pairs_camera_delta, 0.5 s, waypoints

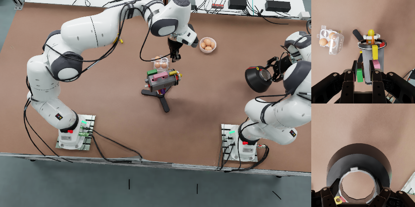R 679 -175 1253, -39 36 85, 11 93 -34, 78. L 93 -241 1079, -1 42 91, 23 88 -41, 27. Camera 1276, 1 -36 -93

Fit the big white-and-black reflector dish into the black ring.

R: position x=-182 y=-85 z=-59 rotation rx=-8.0 ry=-21.4 rz=+21.9 grip=-40 | L: position x=-24 y=-138 z=-10 rotation rx=+4.9 ry=+34.7 rz=-3.9
